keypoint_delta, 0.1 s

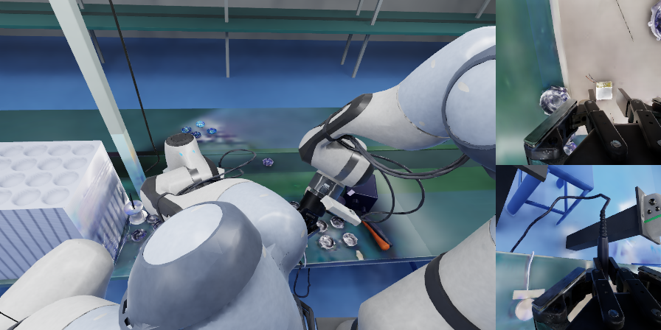R 143 649 334, -50 66 -56, -76 -64 -7, 16. L -156 720 463, 0 100 0, 1 0 -100, 35. Camera 742, 3 70 71, 100 -4 0

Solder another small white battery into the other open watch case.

R500500500488490499512510501 L501500500500500496499501505
